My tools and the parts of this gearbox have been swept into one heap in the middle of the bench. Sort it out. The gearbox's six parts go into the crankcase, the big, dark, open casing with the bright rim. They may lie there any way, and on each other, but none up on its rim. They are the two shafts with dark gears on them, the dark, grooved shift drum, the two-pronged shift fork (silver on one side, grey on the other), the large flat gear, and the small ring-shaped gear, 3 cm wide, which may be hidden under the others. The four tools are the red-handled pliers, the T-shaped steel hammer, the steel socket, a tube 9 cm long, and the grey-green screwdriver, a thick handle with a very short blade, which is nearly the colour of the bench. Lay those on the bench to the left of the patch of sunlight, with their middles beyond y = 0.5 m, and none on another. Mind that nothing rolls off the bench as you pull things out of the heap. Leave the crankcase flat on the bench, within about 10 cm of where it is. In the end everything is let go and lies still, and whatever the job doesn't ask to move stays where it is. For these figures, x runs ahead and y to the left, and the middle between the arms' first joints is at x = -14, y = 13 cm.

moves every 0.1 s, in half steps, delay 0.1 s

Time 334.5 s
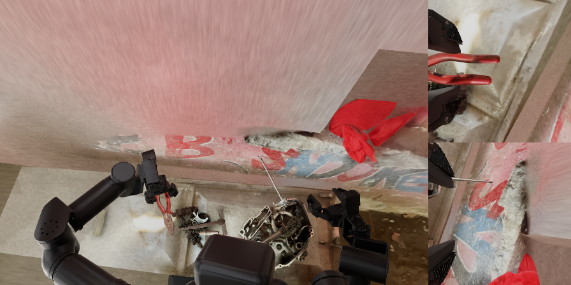C564 R598774330481559578597498524083e596759209 L444802327502600493596500529054e395710273

L468476502506512500490
L490486508
L506490510
L506490510
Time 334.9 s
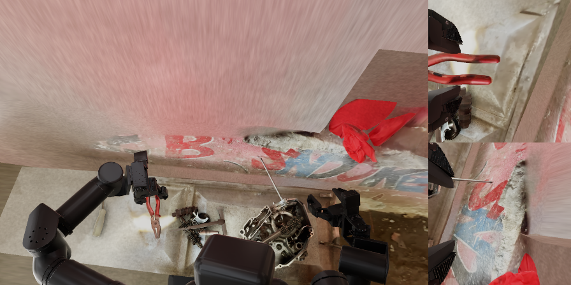C564 R598774330481559578597498524083e596759209 L437800326501600494598500522054e392707269

L506490510
L506490510
L504492508
L502494506
L502496504
hold
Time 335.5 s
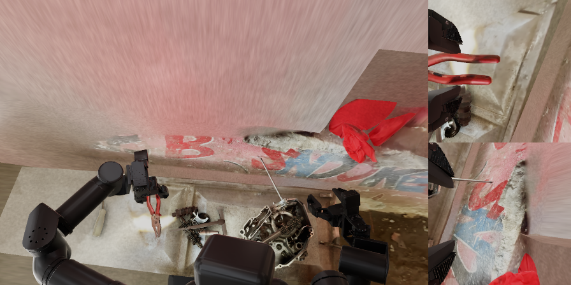C564 R598774330481559578597498524083e596759209 L438799326501600495598500522054e392707269

hold
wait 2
L466508496500504500490
L434516493500508500490
L392526489502508500490
